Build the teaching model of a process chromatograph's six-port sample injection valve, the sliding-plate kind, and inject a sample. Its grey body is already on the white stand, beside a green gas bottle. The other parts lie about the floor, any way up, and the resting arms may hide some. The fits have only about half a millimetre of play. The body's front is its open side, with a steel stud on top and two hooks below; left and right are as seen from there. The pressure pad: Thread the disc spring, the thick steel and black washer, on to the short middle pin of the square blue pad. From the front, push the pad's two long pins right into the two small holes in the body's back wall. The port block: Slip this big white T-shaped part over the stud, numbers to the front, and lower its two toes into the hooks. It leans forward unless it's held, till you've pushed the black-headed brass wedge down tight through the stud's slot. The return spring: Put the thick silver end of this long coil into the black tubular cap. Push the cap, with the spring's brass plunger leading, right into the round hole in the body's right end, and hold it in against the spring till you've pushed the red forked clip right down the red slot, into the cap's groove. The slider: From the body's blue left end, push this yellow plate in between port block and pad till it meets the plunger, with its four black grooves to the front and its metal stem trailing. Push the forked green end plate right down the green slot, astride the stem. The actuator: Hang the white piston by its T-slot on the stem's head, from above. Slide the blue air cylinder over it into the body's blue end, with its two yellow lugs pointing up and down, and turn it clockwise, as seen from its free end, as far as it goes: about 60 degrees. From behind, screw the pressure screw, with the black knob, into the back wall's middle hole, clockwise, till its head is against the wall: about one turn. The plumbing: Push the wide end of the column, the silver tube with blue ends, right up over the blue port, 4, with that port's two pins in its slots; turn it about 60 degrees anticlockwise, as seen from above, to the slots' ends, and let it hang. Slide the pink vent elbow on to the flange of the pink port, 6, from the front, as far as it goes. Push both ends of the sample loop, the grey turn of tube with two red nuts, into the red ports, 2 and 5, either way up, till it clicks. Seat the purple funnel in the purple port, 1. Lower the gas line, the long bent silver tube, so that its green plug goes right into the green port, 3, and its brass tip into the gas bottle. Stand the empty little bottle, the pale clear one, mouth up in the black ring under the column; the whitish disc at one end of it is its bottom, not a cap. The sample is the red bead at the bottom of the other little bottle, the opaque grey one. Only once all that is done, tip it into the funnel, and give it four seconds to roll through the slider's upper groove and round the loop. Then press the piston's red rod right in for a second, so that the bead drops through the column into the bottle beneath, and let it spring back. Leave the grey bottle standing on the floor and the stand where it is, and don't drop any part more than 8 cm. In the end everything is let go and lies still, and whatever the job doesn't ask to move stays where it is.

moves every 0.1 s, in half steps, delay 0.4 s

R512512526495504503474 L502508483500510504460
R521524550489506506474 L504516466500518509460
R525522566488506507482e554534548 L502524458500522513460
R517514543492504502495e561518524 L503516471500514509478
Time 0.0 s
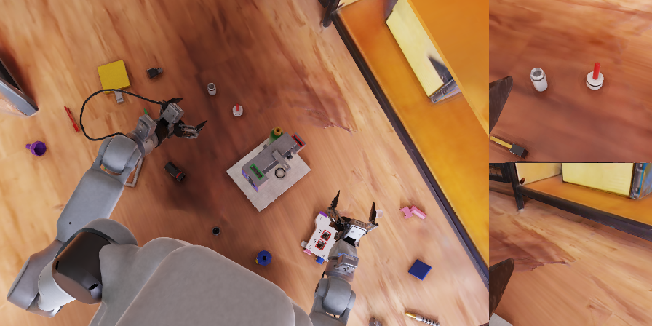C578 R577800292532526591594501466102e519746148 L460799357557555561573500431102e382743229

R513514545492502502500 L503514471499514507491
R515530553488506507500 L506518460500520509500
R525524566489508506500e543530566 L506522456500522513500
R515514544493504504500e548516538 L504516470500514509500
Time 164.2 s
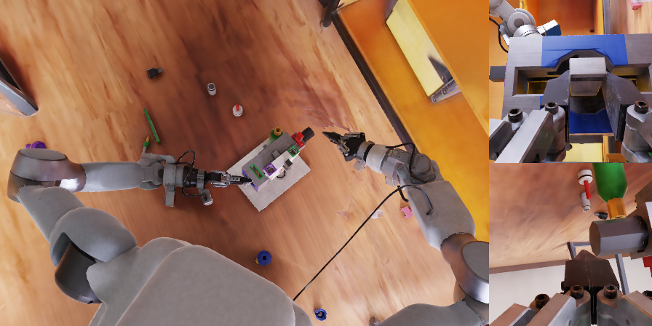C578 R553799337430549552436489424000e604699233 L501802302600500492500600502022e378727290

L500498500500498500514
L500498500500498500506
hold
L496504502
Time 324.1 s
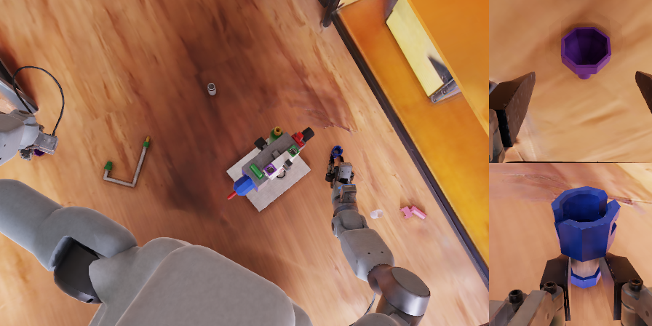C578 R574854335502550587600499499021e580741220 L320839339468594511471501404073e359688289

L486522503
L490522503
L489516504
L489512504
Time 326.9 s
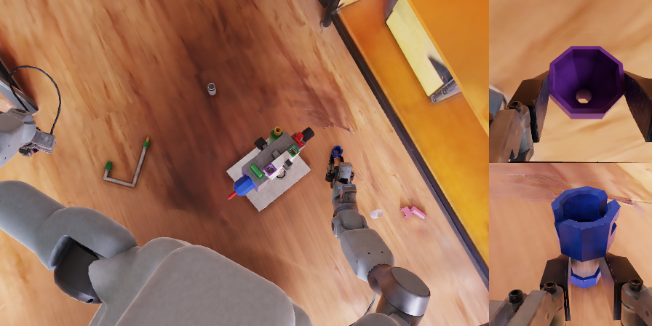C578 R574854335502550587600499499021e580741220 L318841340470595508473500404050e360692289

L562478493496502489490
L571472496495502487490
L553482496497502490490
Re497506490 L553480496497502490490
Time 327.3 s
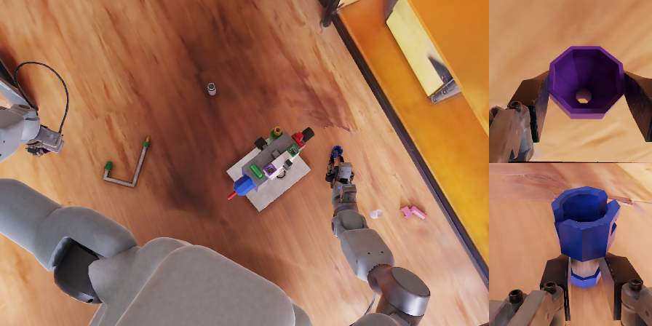C578 R574854335502550587600499499021e580741220 L330837337478597505471499404050e358684290

Re497506490 L563476495496502489490
L574472498495502487490
L553482496497502490490
L551482497497502490490
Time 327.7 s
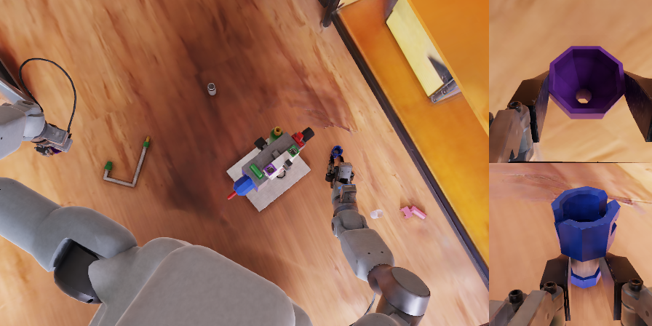C578 R574853335502550587600499499021e580741220 L341833336485599503470498405050e358679290

L562476493496502489490
L574472498497502486490
L551480497497502490490
L550480496497502490490
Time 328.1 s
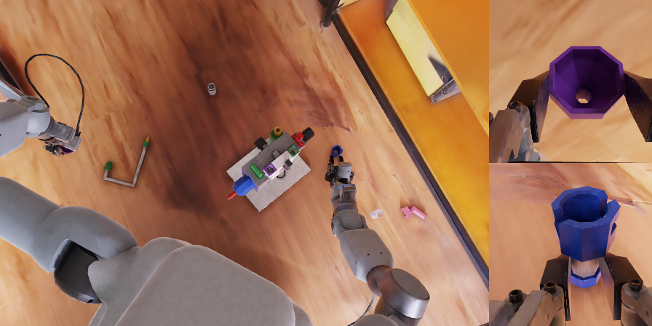C578 R574853335502550587600499498021e580742219 L353829335492600500469497405050e357675289

L562476493496500489490
L575472496495502487490
L551480497497502490490
L549480498497502490490
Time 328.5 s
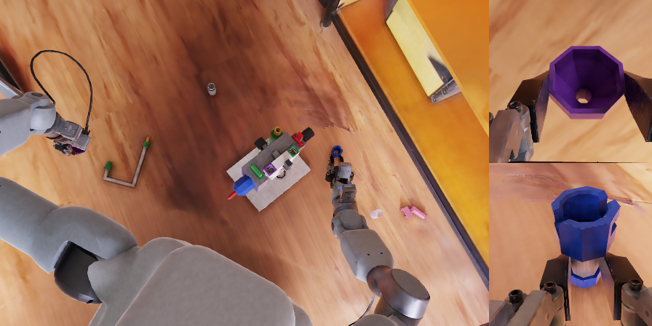C578 R574854335502550587600499499021e580742219 L364824334500600497467497405050e357671289

L560476493496502489490
L574472494496502484490
L550480496497502490490
R500492500 L548480497497502490490
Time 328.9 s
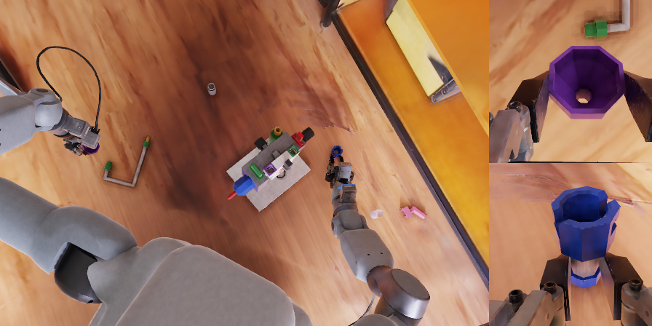C578 R574854335502550587600499499021e580742219 L375820332507600494467497406050e357669288

R500484500 L561474492495502487490
R502478504 L571470493495502487490
R498484505e506498490 L548478497498502492490
R486472499e517490481 L550478496497502490490
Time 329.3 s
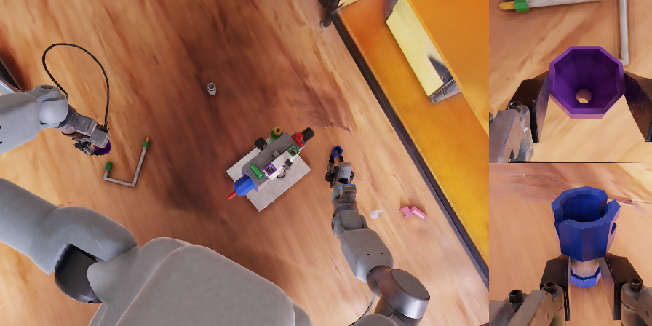C578 R574853335501550587600499499021e580741218 L386816331515598491465497406050e357668288

R477454492501500502490 L560474493496502489490
R469442494 L572470495497502486490e503492505
R473458501501496502490 L549478494497502490490e503492505
R453478494501494502490 L544480492495502491490
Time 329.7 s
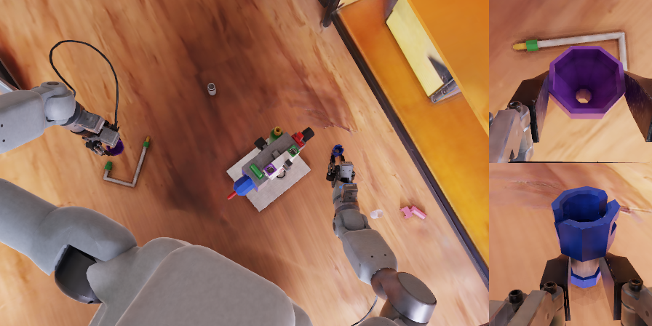C578 R574850335502550586600499499021e583740216 L398812329522597488464496407050e357667288

R439490481500494500490 L558474489496502489490
R424496473501492502490 L573468492497504486490
R447498481501494502490 L551478493497502490490
R452496483501496502490 L551478497498502492490
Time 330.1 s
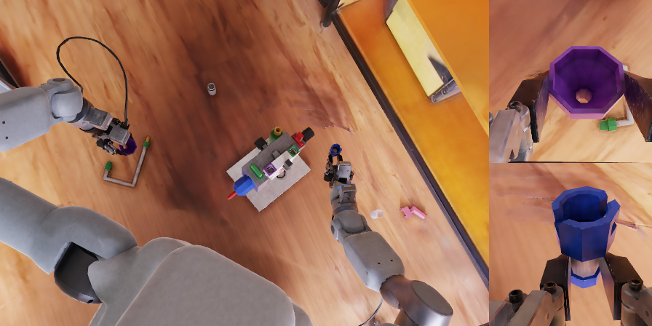C578 R569842333500550587600499500021e588736212 L409807328530594485463497407050e357667288

R444492480500496500490 L561472494497502490490
R424494473501492502490 L575466496498504488490
R447496481 L548478497498504492490
R451498481498496501490e499500507 L551478497498502492490
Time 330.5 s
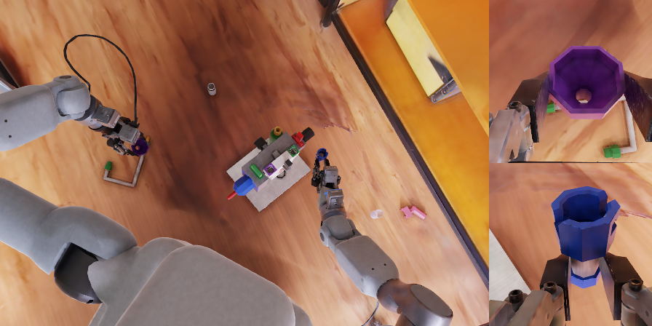C578 R558841330497550587600500504021e589736211 L419802326536592482462497408050e357667288

R440494482500496500490e498500508 L562472496497502490490
R422492479501492502490 L575466496498504488490
R444494485501494502490 L549476498501502493490
R447494483501494502490 L549476498501502493490
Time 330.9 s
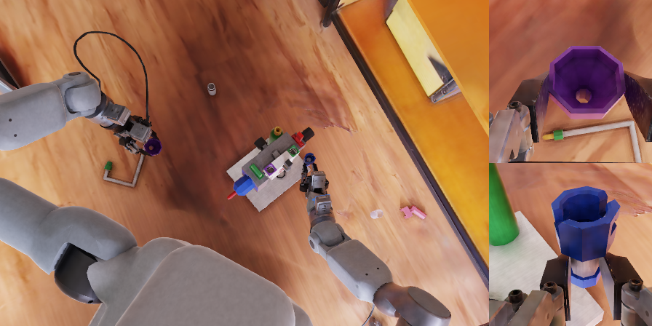C578 R547840325493549587600500508021e588737209 L430798325541589479460497408050e357670289

R438494479500494500490 L560470497498502492490
R420494475499494503490 L573464497499504489490
R441494484 L549476498501502493490
R474498494 L549476498499502494490
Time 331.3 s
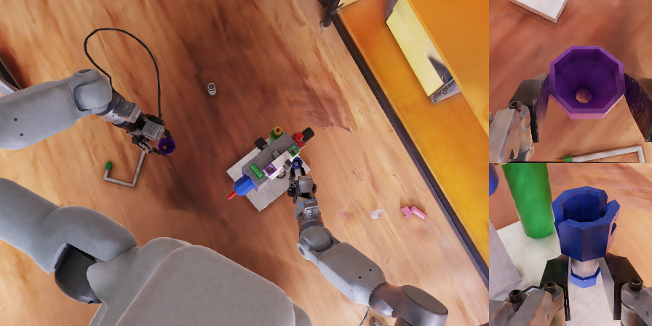C578 R536839322490549587599500512021e587737210 L441793325546586478458499409050e357673289

R495500498 L560472497498502492490
R497500499 L574464498499504489490
L549476498499504494490
L549476498501502493490
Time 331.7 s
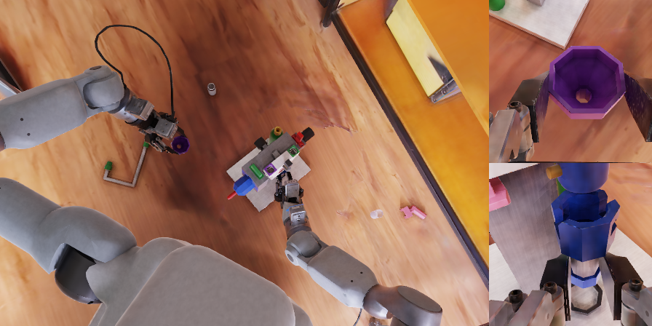C578 R526838318487549586599501515021e586739210 L452788324550584476457500410050e358678290

L558472498499502494490
L572466495500504491490
L549476498501502493490
L545476496499502494490e514542504
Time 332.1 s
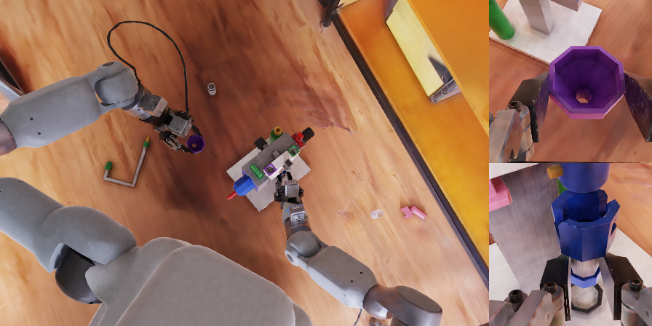C578 R526838318487549586599501515021e586739210 L463783324553581474456501410050e359685291

L558474493499502494490e521554509
L573470492498504492490
L547478495499504494490
L548478497501502493490
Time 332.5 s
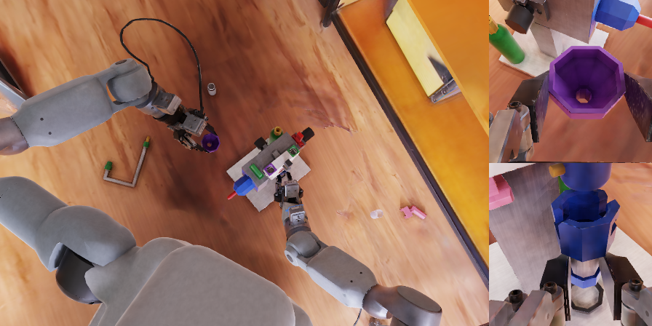C578 R525838318487549586599500515021e586739210 L474778323557578473455502411050e362692293

L558478489499500494490
L572472481498502492490
L545482487497504495490
L544486481496502493490
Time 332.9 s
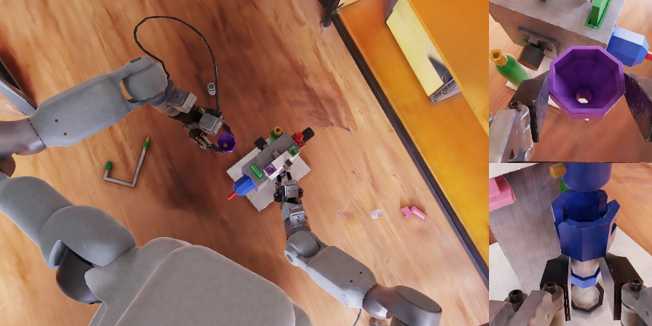C578 R525838318487549586599501515021e586739210 L486774322559575471453503412050e366702295

L555488475494500494490
L561486467493502492490
L544488476497502495490
L530496477497500495490
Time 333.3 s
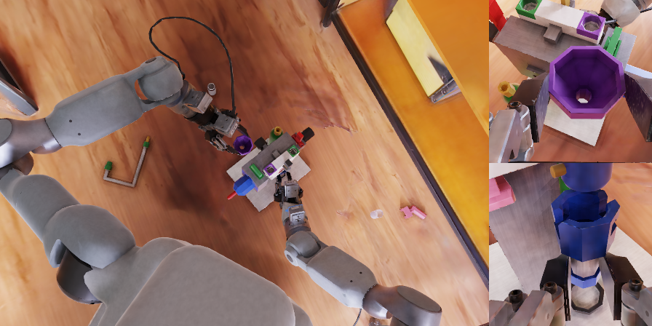C578 R525838318487549586599501515021e586739210 L497770319562572469453503412050e372709298

L529500473495500496490
L524502469494502497490
L521500475495502496490
L516500480
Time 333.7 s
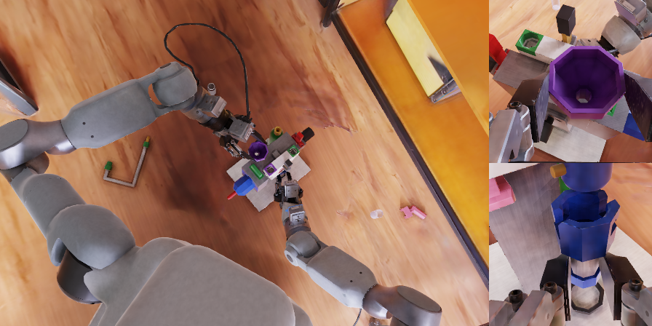C578 R525838318487549586599501515021e586739210 L507768314565568467453502412050e376714300

L513500482496500497490
L512500484
L510500485
L510500485499500498490
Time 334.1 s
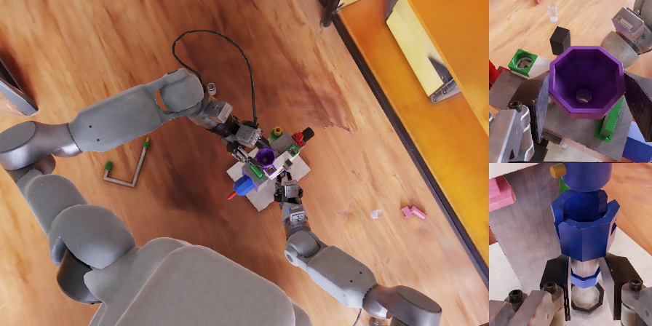C578 R525838318487549586599501515021e586739210 L511768310567565464452501412050e378717300

L510500485496500497490
L507500487
L503500494
hold
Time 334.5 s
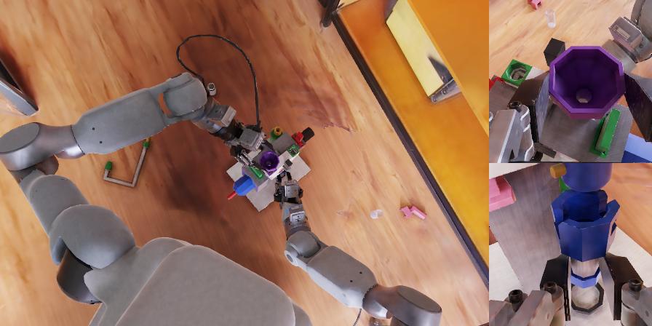C578 R525838318487549586599501515021e586739210 L514768307568564464453500412050e379719299

hold
hold
L502508499
L502512499
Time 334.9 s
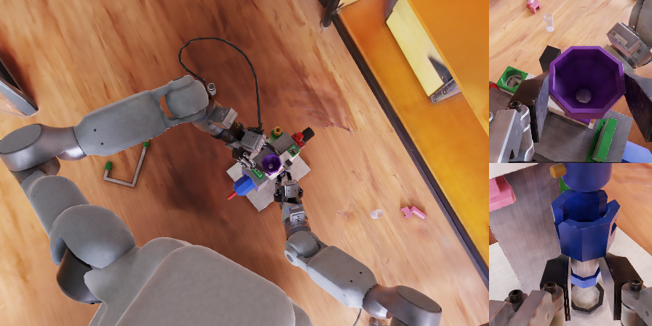C578 R525838318487549586599501515021e586739210 L515768305568563463453499412050e380720299

L500514500
L498512501
L500510500
L501510502
L501508502
L499508503
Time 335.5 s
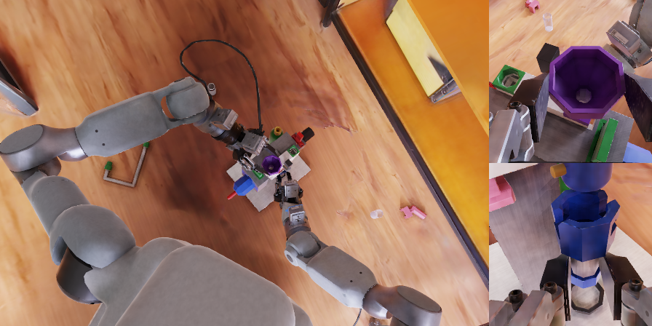C578 R525838318487549586599501515021e586739210 L515770305568563463453499412050e380721299

L498508501
L498506501
hold
hold
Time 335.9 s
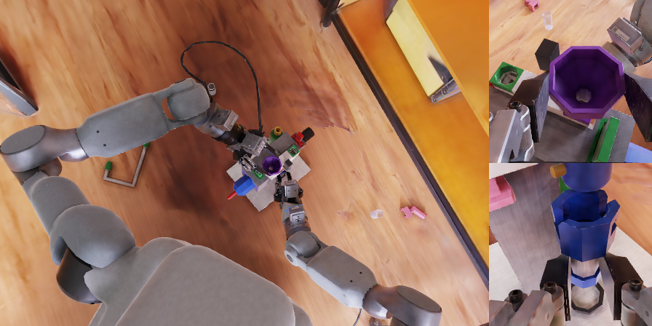C578 R525838318487549586599501515021e586739210 L515772305568563462453499412050e380721299

hold
hold
hold
hold
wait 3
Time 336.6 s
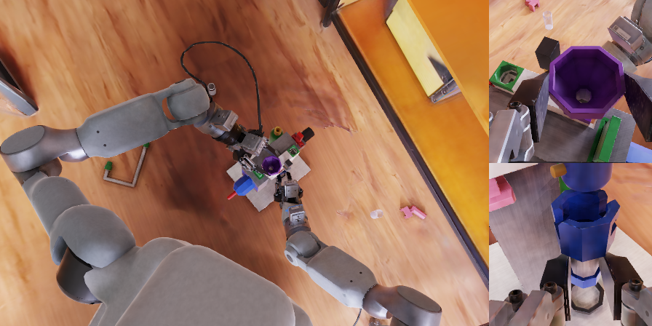C578 R525838318487549586599501515021e586739210 L515772305568563463453499412050e380721298

L500504500
L500506500
L500508500
L500508500
L500508500
L500506500
L500506500
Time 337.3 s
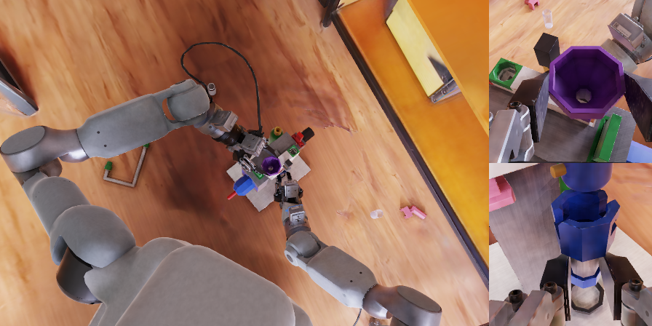C578 R525838318487549586599501515021e586739210 L515773305568563463453499412050e380721298

L500506500
L500504500
L500504500
L500504500
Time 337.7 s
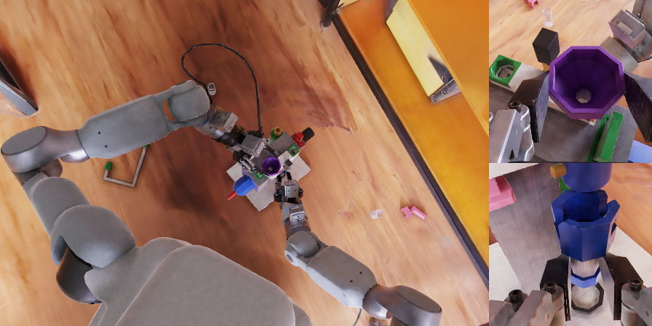C578 R525838318487549586599501515021e586739210 L515775305568563463453499412050e380722298

L500504500
L500504500
L500504500
L500504500
L498504501
L498504501
L500504500
L500504500
L498504501
L498504501
R501490502500498500490 L500504500
R501482502 L500504500
R504482500 L498504501
R504488498 L498504501
R504492500 L498504501
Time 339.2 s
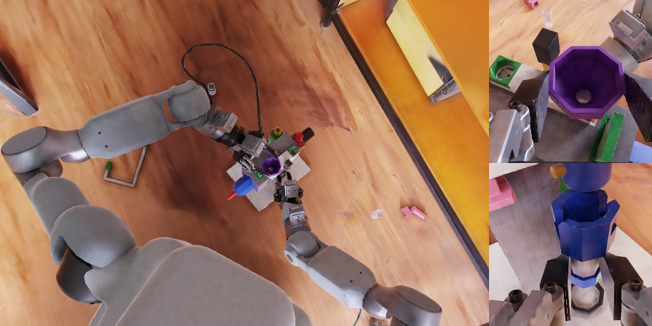C578 R525837318487549586599501515021e586739210 L515775305569562463452499412050e381722298

R504492500 L498504501
R504492500 L498504501
R504492500 L498504501
R504494500 L500504500
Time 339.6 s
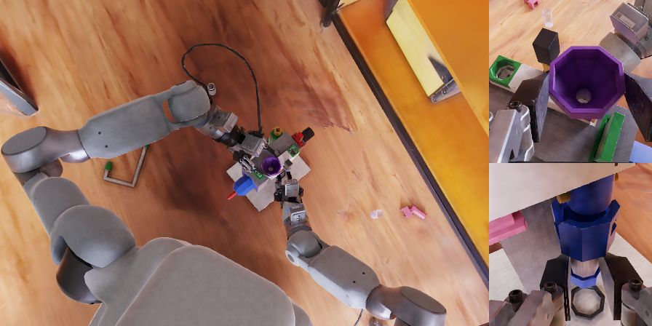C578 R525834318486549586599501516021e587737210 L515775305569562463452499412050e381722298

R502498499 L500504500
L498504501
L498504501
L498504501
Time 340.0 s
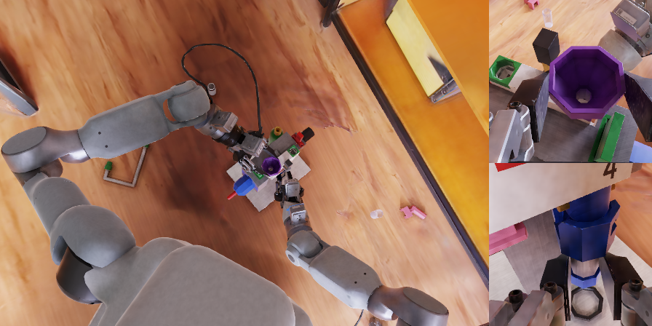C578 R525833318486549586599501515021e588737209 L515775305569562463452499412050e381722298

L498504501
L498504501
L498504501
L498504501
L498504501
L498504501
L498504501
L498504501
R501496502
R501494502 L498504501
R501494502
R501494502 L498504501
R501494502
R501494502 L498504501
R501492502
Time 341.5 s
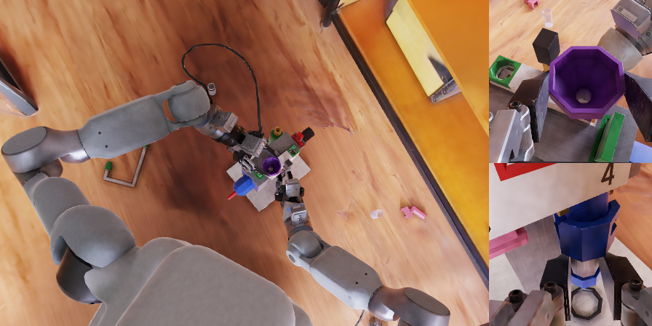C578 R525832318486549586599501516021e589736209 L515775305569562463452499412050e381722298

R501492502
R501496502 L498504501
L498504501
hold
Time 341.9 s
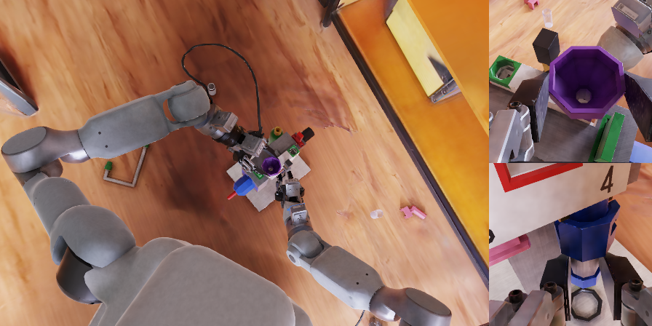C578 R525831318486549586599501516021e589736209 L515775305569562463452499412050e381722298

L498504501
L498504501
L498504501
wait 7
R500498500
R500494500
R500494500
R500494500
R500494500
R500492500
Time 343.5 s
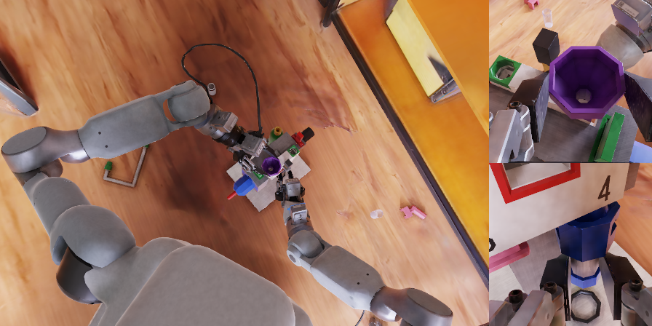C578 R525831318486549586599501516021e590735209 L515775305569562463452499412050e381722298

R500492500
R500492500
R500494500
R501494502
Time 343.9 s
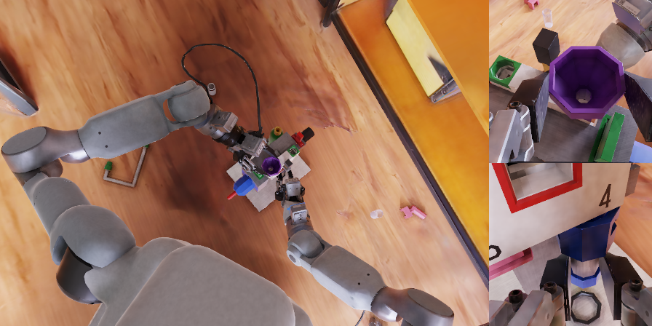C578 R525830318486549586599501516021e590735209 L515775305569562463452499412050e381722298

R501494502
R499494503
R499494503
R499494503
